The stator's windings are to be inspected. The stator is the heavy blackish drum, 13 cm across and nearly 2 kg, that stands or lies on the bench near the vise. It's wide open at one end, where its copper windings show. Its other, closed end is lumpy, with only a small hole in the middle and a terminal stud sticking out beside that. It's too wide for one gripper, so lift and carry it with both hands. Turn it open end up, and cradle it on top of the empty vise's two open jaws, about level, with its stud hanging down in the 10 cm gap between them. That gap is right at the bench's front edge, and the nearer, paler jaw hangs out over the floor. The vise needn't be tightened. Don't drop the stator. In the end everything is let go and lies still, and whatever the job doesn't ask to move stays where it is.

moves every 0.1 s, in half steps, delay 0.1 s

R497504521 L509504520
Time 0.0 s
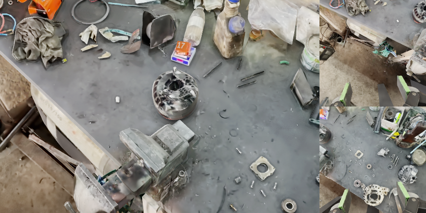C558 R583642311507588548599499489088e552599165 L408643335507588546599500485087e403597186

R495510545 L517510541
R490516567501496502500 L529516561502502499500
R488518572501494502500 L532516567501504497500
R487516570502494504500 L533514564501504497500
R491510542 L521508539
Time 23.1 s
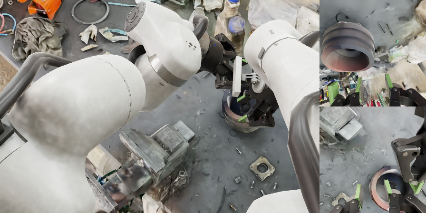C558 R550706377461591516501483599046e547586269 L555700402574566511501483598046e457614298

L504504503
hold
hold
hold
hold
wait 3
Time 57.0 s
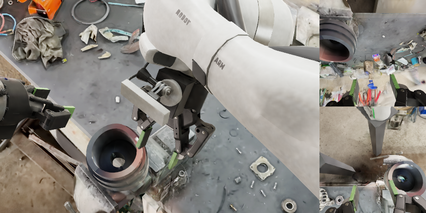C558 R501657323468583455421502561066e555574243 L453658354540578548420504560068e403578213

R525494492499500498515 L474492510498500501514
R523494493499500498507 L477494508498500501505
R521490492 L481494507
R517492494 L483496506
R514496496 L487496506
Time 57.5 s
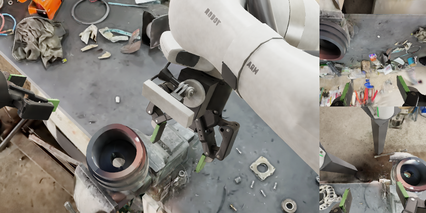C558 R508655321469584455421503561086e559573239 L447656356540578548420504560086e405579212

R514496498 L486498507
R515494495 L486498507
R515494495 L486498507
R509498496 L491500504
L495502503
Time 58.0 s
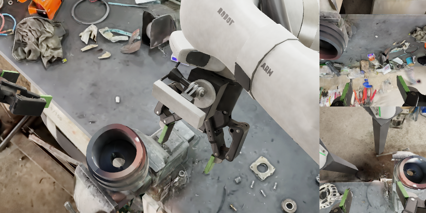C558 R511654321469584455421503561086e560573238 L444654357540578548420504560086e405578213

L496504502
L496504502
L498504501
L498504501
hold
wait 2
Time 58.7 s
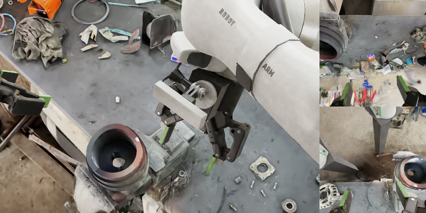C558 R511654320469584455421503561086e560573237 L443655357539579547420504560086e405578213

hold
hold
hold
hold
hold
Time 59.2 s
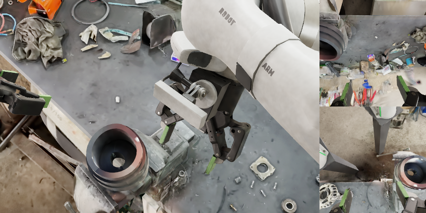C558 R512654320469584455421503561086e560573238 L444655357539579547420504560086e405578213

hold
hold
hold
hold
hold
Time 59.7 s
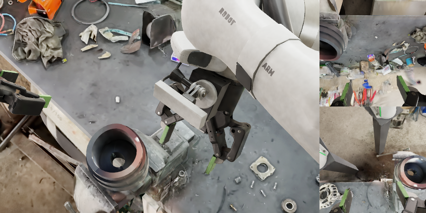C558 R512654320469584455421503561086e560573238 L444655357539579547420504560086e405578213

done
